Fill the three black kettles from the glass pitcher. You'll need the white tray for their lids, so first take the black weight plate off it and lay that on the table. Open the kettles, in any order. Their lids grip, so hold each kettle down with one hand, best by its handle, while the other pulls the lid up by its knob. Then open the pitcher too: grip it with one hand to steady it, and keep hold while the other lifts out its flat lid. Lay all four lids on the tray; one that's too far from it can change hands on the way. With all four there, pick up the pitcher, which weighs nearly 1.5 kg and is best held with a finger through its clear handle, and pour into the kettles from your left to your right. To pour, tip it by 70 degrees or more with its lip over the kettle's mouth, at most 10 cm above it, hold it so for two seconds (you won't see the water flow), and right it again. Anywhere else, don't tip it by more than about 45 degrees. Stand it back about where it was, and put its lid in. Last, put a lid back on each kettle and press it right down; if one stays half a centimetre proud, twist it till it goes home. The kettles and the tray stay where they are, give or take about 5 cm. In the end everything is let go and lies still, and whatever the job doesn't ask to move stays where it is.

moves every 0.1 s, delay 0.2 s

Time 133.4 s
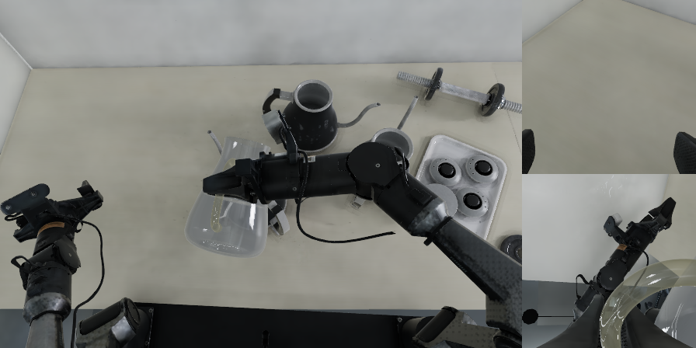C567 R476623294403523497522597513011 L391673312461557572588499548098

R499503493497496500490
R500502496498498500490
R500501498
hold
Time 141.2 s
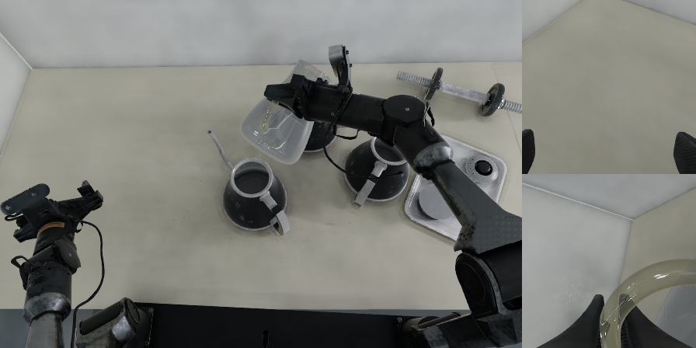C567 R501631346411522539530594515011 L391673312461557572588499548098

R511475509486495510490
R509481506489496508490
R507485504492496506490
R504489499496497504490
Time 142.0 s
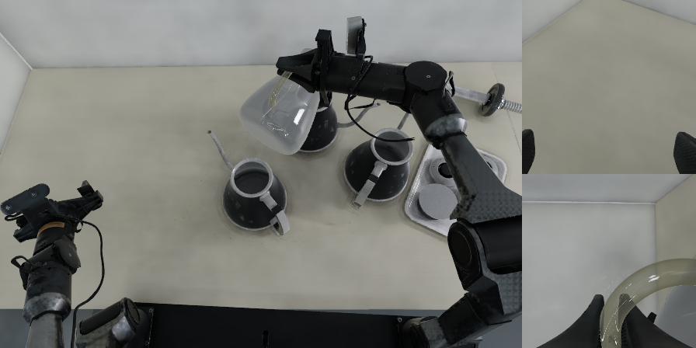C567 R505624352407516532515599496011 L391673312461557572588499548098

R501491495
R501492496
R501494497
R501496498
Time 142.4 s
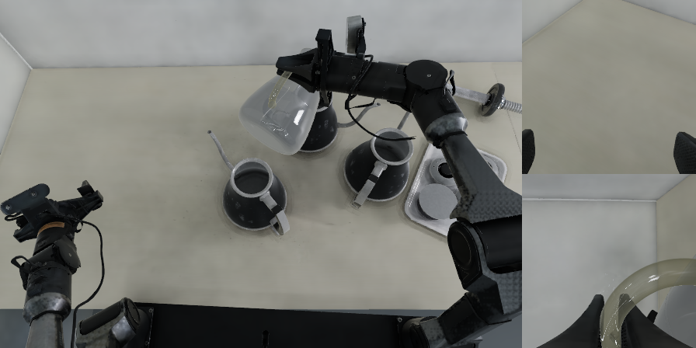C567 R505623351406515531515599496011 L391673312461557572588499548098

R500497499
R500498499
R500498499
R500498499
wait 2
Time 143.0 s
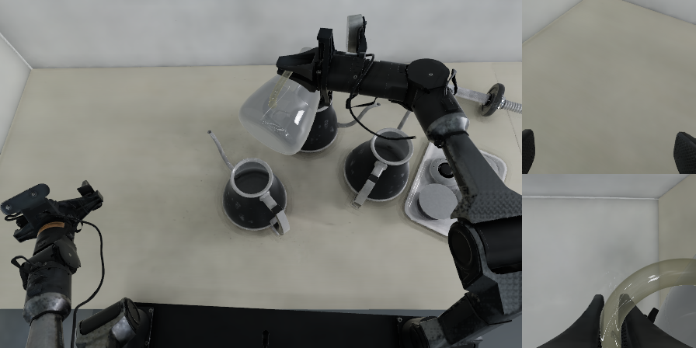C567 R505622351406515531515599497011 L391673312461557572588499548098

hold
hold
hold
hold
hold
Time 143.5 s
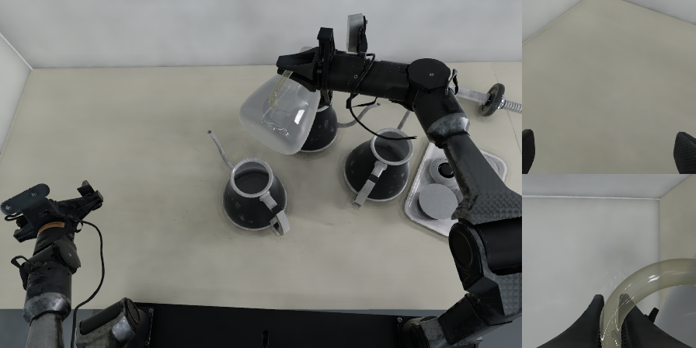C567 R505622351406515531515599497011 L391673312461557572588499548098

hold
hold
hold
hold
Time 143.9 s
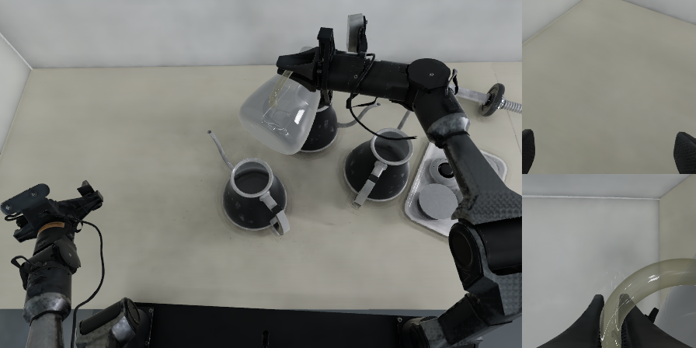C567 R505622351406515531515599497011 L391673312461557572588499548098

hold
hold
hold
hold
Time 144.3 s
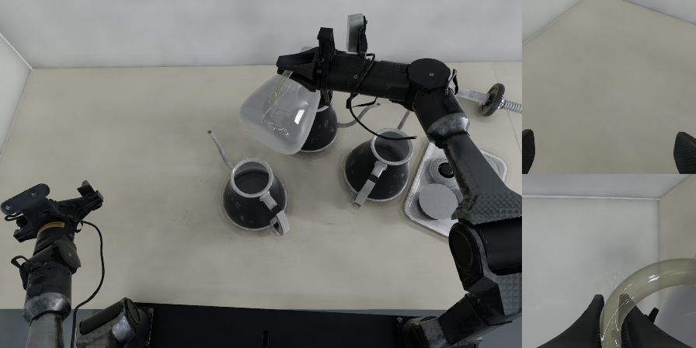C567 R505622351406515531515599497011 L391673312461557572588499548098

hold
hold
hold
hold
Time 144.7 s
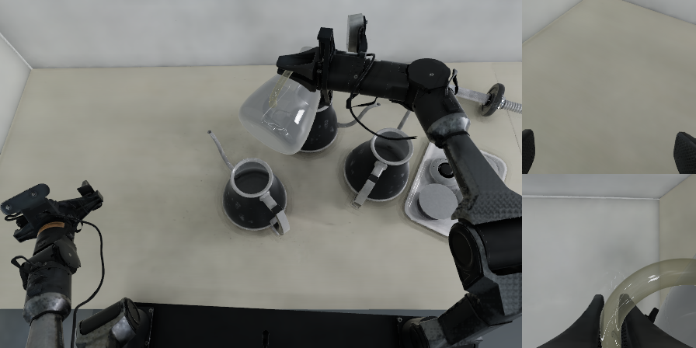C567 R505622351406515531515599497011 L391673312461557572588499548098

hold
hold
hold
hold
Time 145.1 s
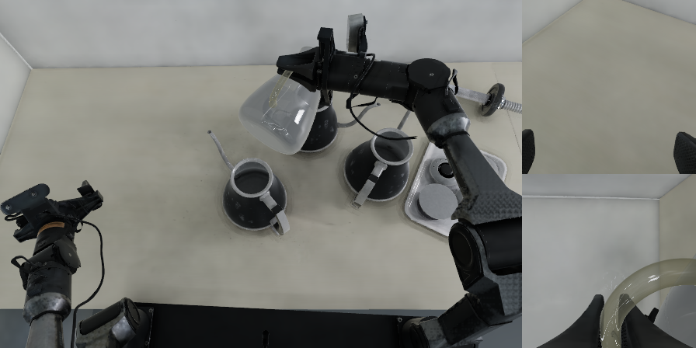C567 R505622351406515531515599497011 L391673312461557572588499548098

hold
R499501499501500499490
R499502498502500499490
R497504495505501497490
R495505492508501495490
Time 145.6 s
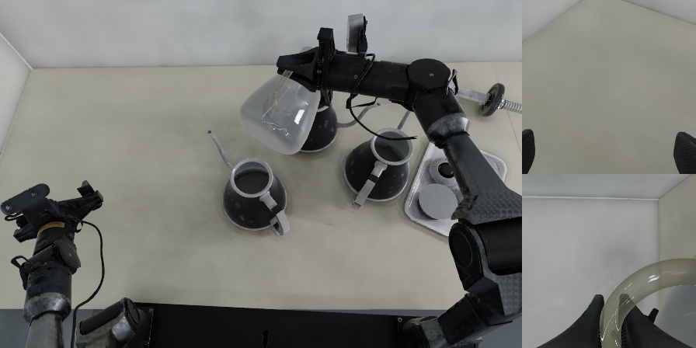C567 R505622351406515531515599497011 L391673312461557572588499548098

R492508488513501492490
R490511485516500490490
R489516483519500488490
R489520484522500486490
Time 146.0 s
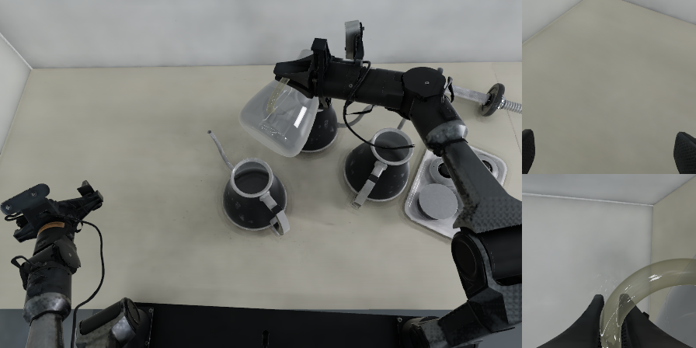C567 R502626347408519534523597508011 L391673312461557572588499548098

R489523485524500485490
R490523486525500485490
R491518486527500485490
R491513485528499484490
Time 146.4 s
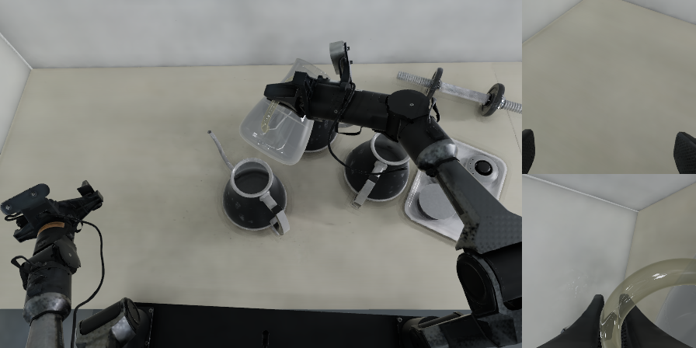C567 R499634342411525538535591523011 L391673312461557572588499548098

R489503482529498483490
R488494479530498483490
R487491478531497482490
R487490478532496481490
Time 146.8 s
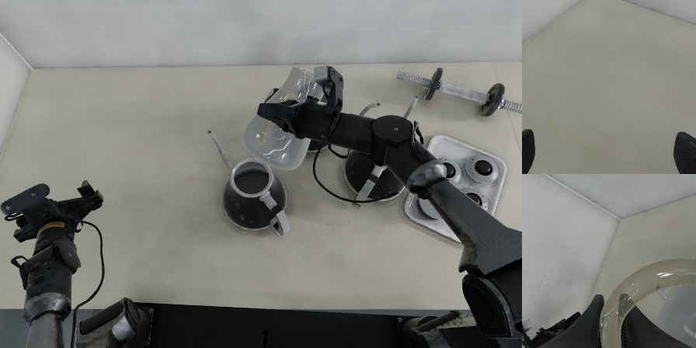C567 R495638337417529547549577539011 L391673312461557572588499548098

R491491482531499480490
R496492487530503478490
R508490492529509478490
R518487497528513477490
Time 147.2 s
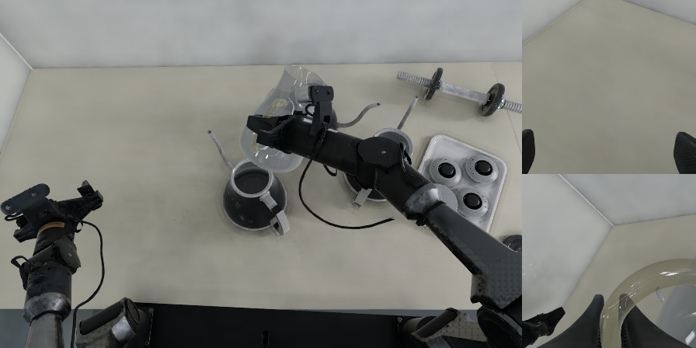C567 R492637330423531555560563549011 L391673312461557572588499548098

R528490499525516478490
R534493501524518479490
R537502502520518482490
R537507503518519485490
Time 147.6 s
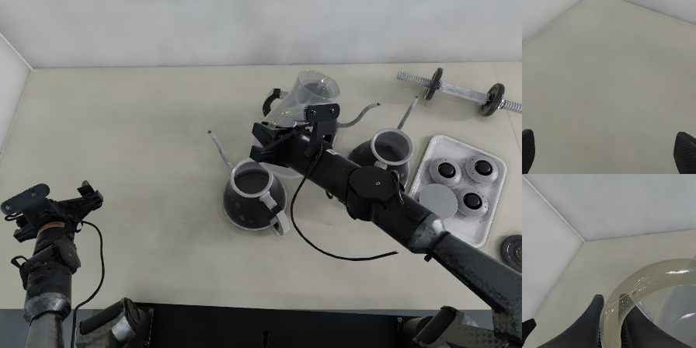C567 R499637328438534571574556539011 L391673312461557572588499548098

R531510504515517488490
R530509506514518490490
R529502512514517492490
R529496516514517493490
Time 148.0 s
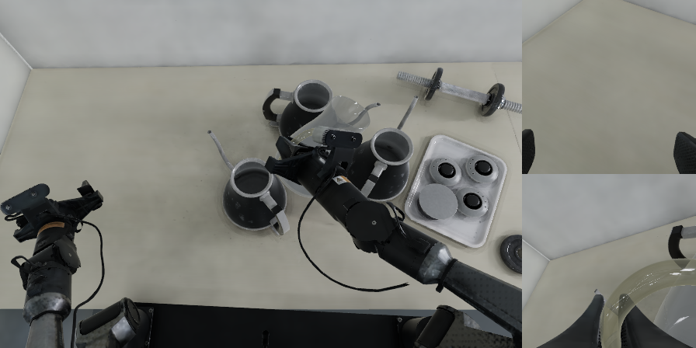C567 R508646324455538581578560516011 L391673312461557572588499548098

R527484523514513496490
R526477529514510499490
R525473531513507501490
R525472531513505502490
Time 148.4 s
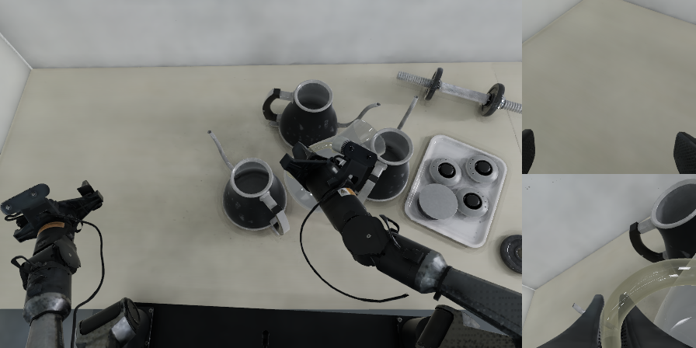C567 R517649327467538586568573493011 L391673312461557572588499548098

R521467528513504502490
R517463525512504504490
R515459523512504505490
R515455523512505507490
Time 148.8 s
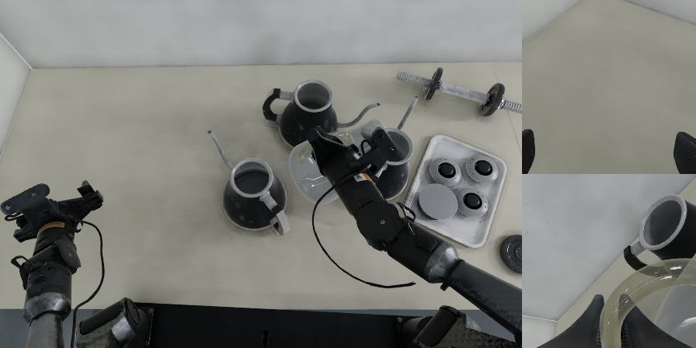C567 R524646333469535588550585483011 L391673312461557572588499548098

R517452523512506507490
R520452523512507508490
R523453522512508509490
R524456521511508511490
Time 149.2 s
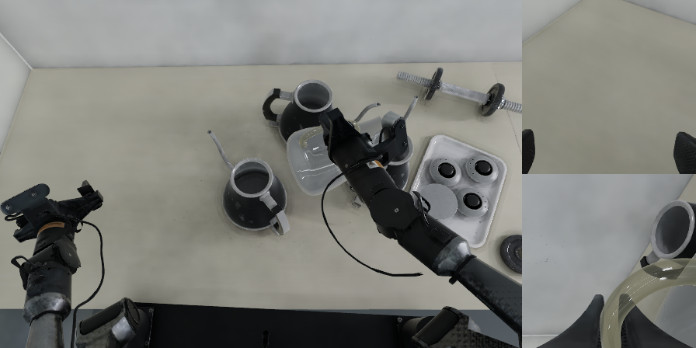C567 R528638337469530590527594478011 L391673312461557572588499548098

R524457519511508510490
R524457517511508510490
R521461514512507507490
R518464513512506503490
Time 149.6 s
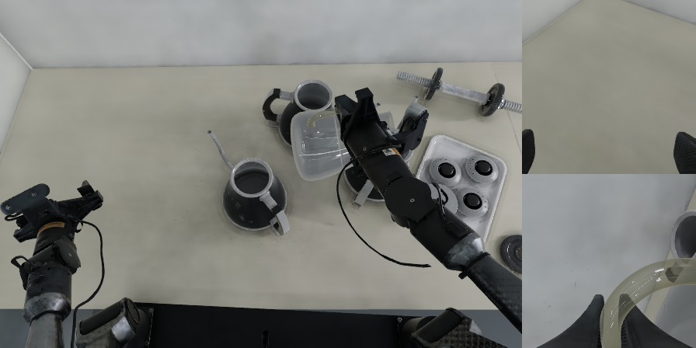C567 R533633341471525592508597476011 L391673312461557572588499548098

R513468511512505498490
R510472510512504495490
R509473509512504494490
R509473509512504494490
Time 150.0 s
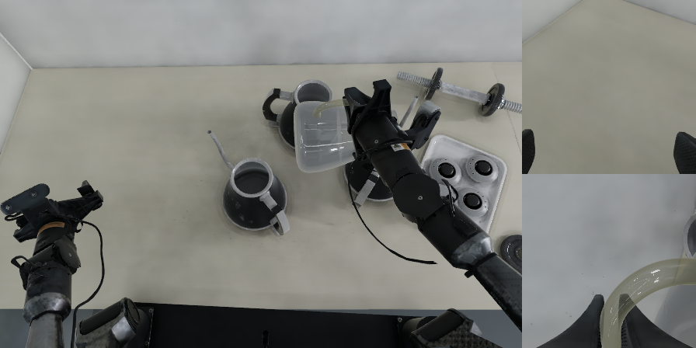C567 R535631341471523593499597476011 L391673312461557572588499548098

R510473509512504493490
R510473509512504493490
R510475508511504493490
R509480507509504494490
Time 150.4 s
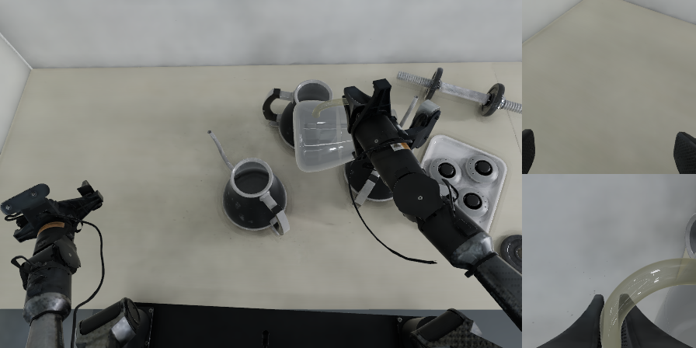C567 R536628342471520594500598479011 L391673312461557572588499548098

R508488505507503495490
R505494503505502495490
R502499501502501496490
R500502500
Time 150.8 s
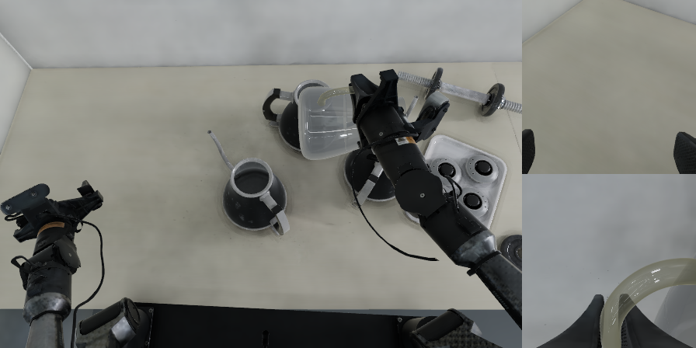C567 R538624344475515596503599486011 L391673312461557572588499548098

R499503500
R499502500
hold
hold
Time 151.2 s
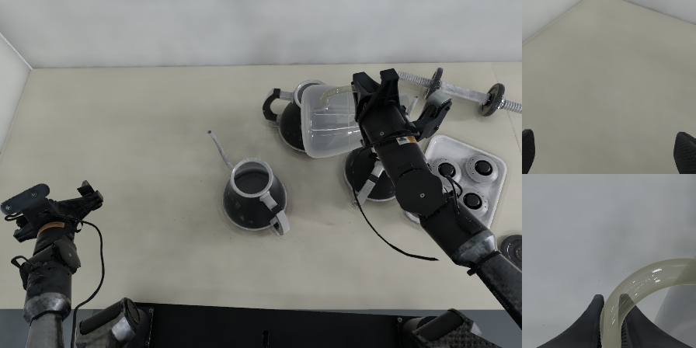C567 R538624344475515596504599486011 L391673312461557572588499548098

hold
hold
hold
hold
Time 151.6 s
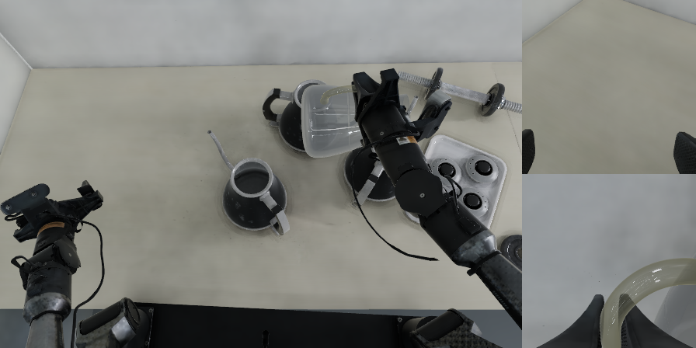C567 R538624344476515596504599486011 L391673312461557572588499548098

hold
hold
hold
hold
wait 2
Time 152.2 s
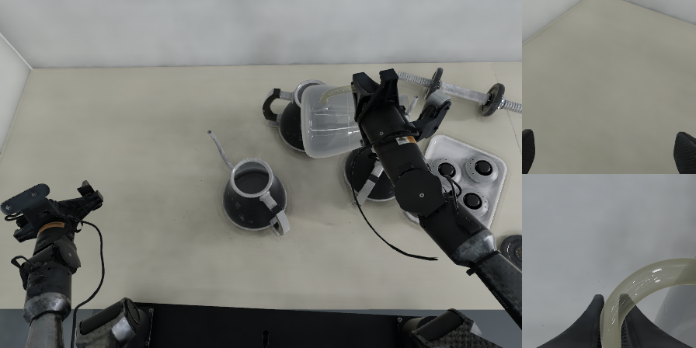C567 R538624344475515596504599486011 L391673312461557572588499548098

hold
hold
hold
hold
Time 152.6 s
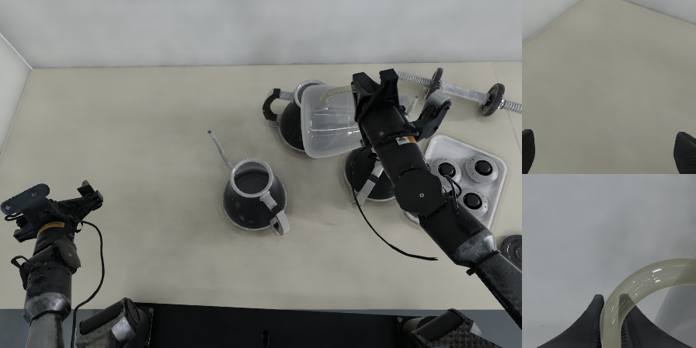C567 R538624344475515596504599486011 L391673312461557572588499548098

hold
hold
hold
hold
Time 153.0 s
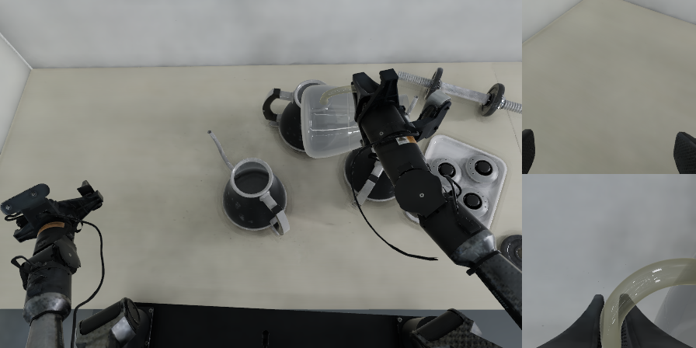C567 R538624344475515596504599486011 L391673312461557572588499548098

hold
hold
hold
hold
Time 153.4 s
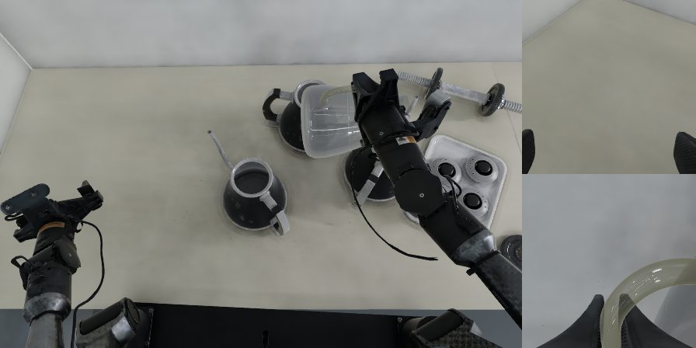C567 R538624344475515596504599486011 L391673312461557572588499548098

hold
hold
hold
R498502500500499499490
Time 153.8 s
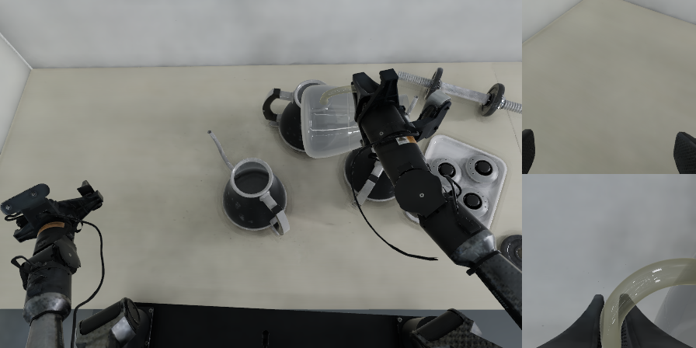C567 R538624344475515596504599486011 L391673312461557572588499548098

R497502499500499497490
R493506498500498494490
R490509497500497490490
R487513495500496486490
R485516494501495482490
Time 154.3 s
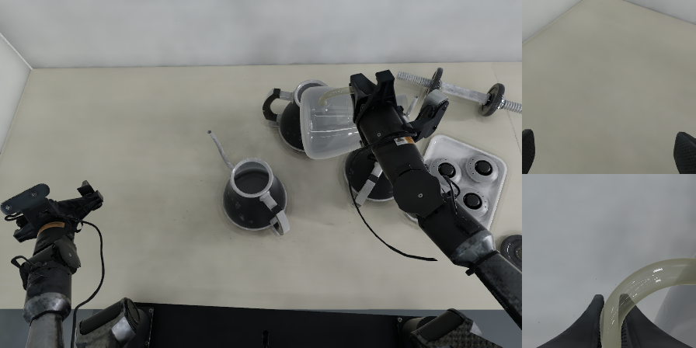C567 R536625343474516595510599486011 L391673312461557572588499548098

R483520492502494478490
R482522491502494476490
R482524489503493474490
R482524488503492472490
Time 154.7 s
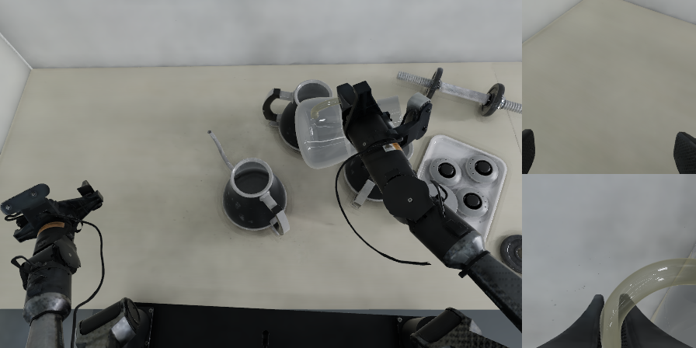C567 R531630341472521594528595488011 L391673312461557572588499548098

R483525488505492471490
R484526488506491469490
R484525486507491469490
R482523485508490467490
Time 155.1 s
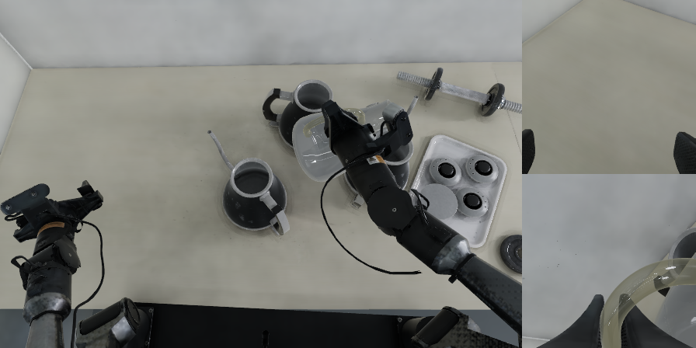C567 R526637337471526592549587491011 L391673312461557572588499548098

R480517483509490466490
R478513482510490466490
R477508480512488467490
R476505480514486468490
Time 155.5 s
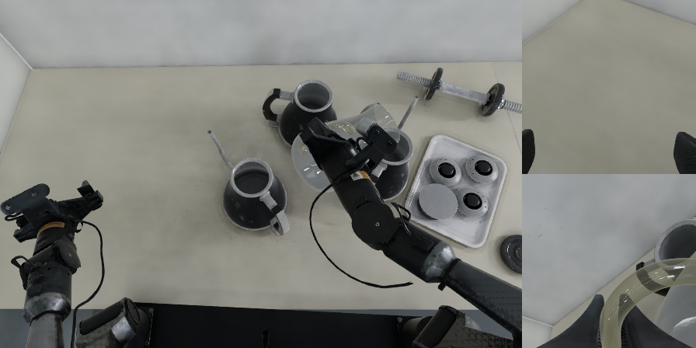C567 R520643331470529591568573499011 L391673312461557572588499548098

R471493482517483470490
R468482484520480472490
R458473486522477474490
R447466487524475476490
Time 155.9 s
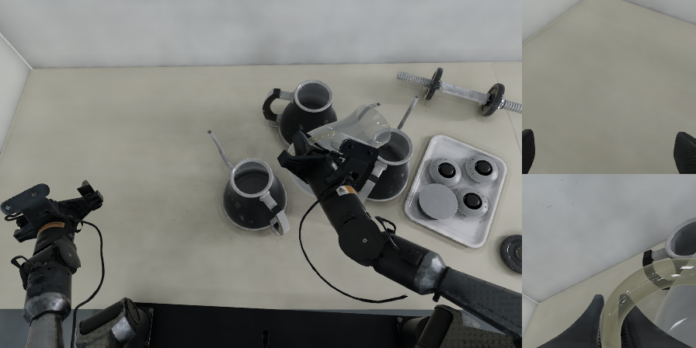C567 R511641325463527589579559515011 L391673312461557572588499548098

R443469487523476478490
R443478486522478480490
R446486486520480480490
R461493489517485482490
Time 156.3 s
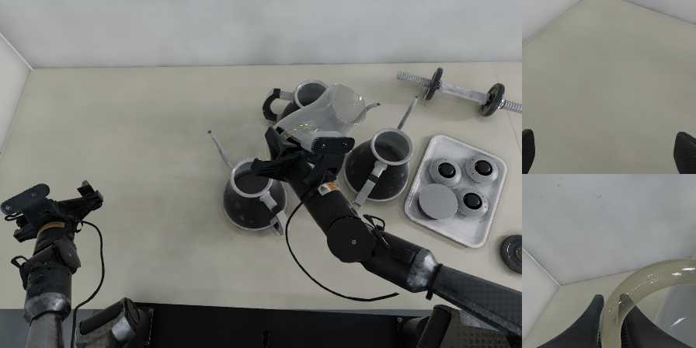C567 R497632323449518584578552536011 L391673312461557572588499548098

R463493490517486483490
R461490490519486485490
R456487490521485486490
R466486491520488486490
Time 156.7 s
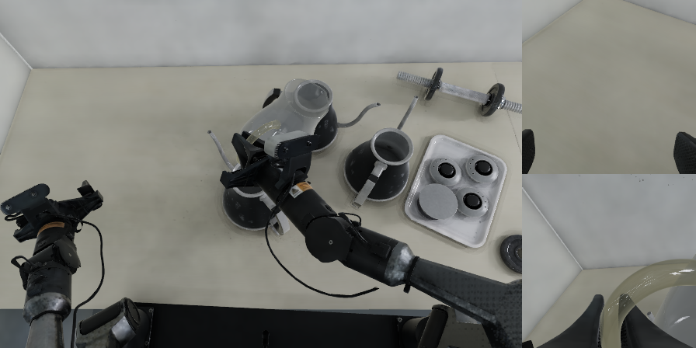C567 R483632321438518576574547549011 L391673312461557572588499548098

R465485489520488487490
R463486489521488488490
R459485489522488489490
R469485491521490490490
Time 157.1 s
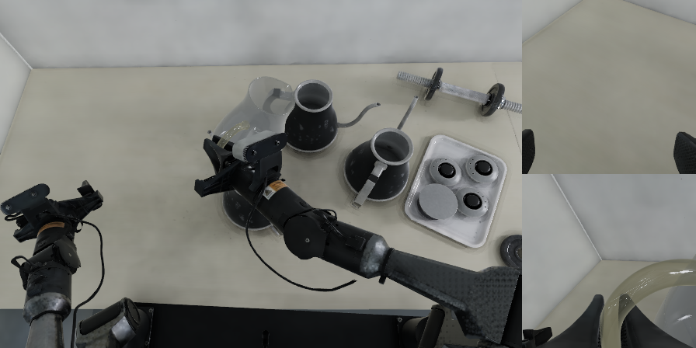C567 R472632319431517570569543558011 L391673312461557572588499548098

R469486490521490491490
R467486490521490492490
R461485489522489493490
R472483491522492494490
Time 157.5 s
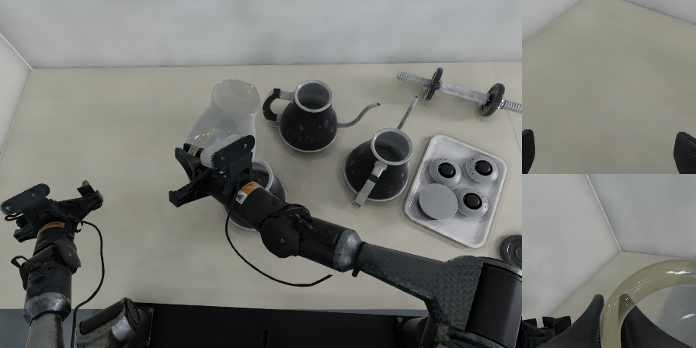C567 R460635316424517562563540566011 L391673312461557572588499548098

R473486490521492495490
R472489490521492496490
R467491491521492497490
R476486493522494497490
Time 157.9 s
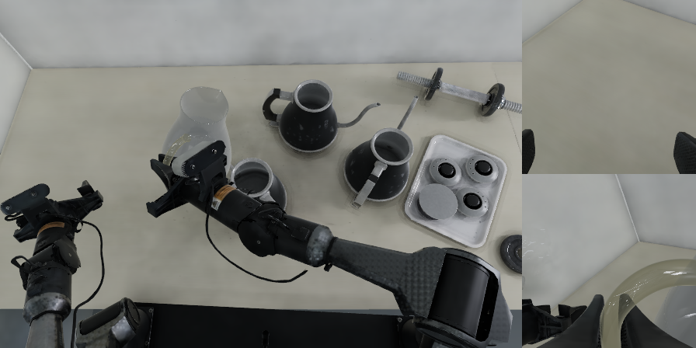C567 R448640313418519555557538573011 L391673312461557572588499548098

R479490493521494497490
R479494495521495498490
R477497498521495499490
R483488499521497500490
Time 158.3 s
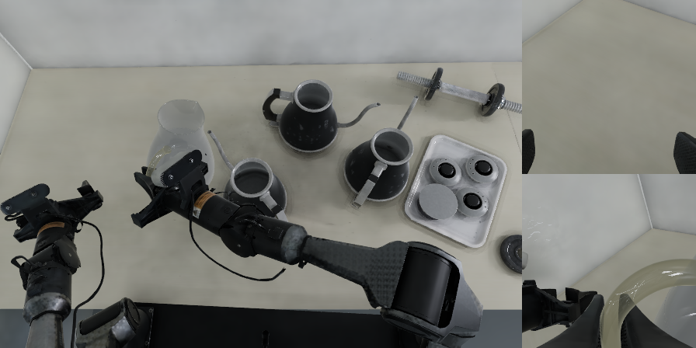C567 R439650311416523549554536576011 L391673312461557572588499548098

R486490502521498500490
R488492505522498499490
R486494509523499500490
R490485509523499501490
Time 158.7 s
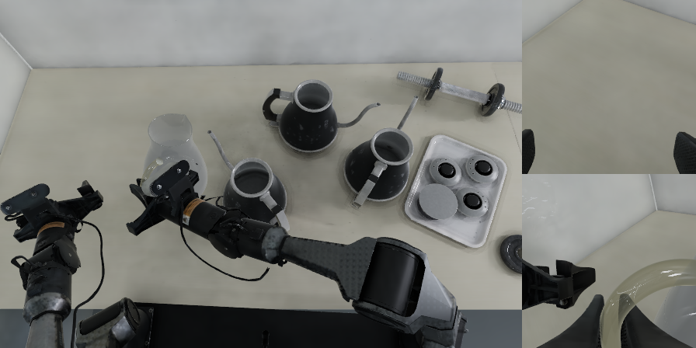C567 R434661310416528547554535577011 L391673312461557572588499548098

R491488510523499500490
R491491510524499498490
R490494513525499498490
R493486511524499499490
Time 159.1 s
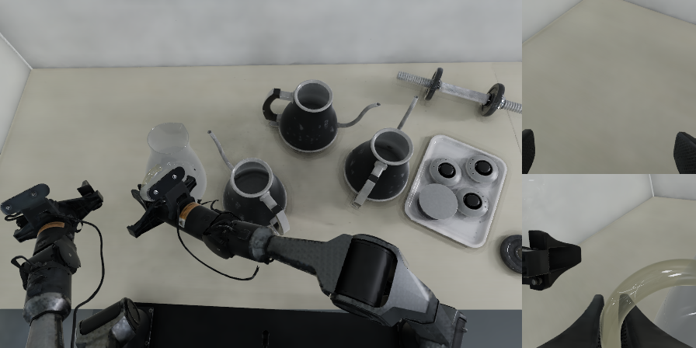C567 R431672312417531547556532577011 L391673312461557572588499548098

R493489511523500498490
R493493512523500497490
R492495513524500497490
R493495510524499497490
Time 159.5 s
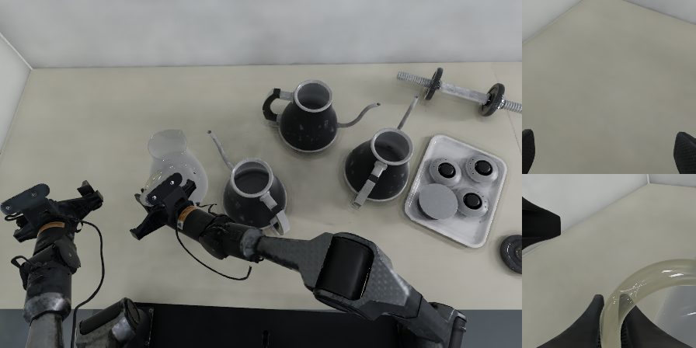C567 R429683314420535548558528577011 L391673312461557572588499548098

R494493507523499498490
R497489505520499499490
R500494503516498498490
R502499502514498497490
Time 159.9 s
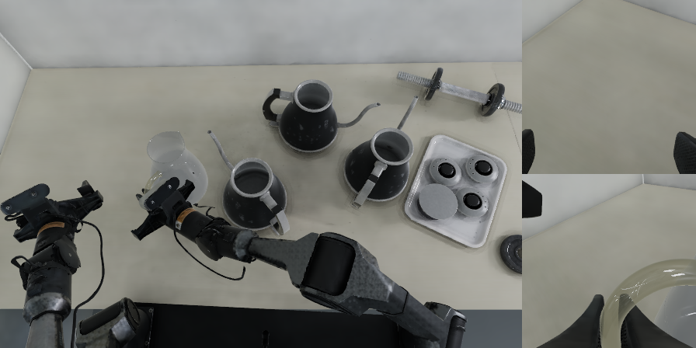C567 R427687316420531552559520578011 L391673312461557572588499548098

R502503501512498496490
R502504501512498495490
R503507500511498494490
R504509499510498494490
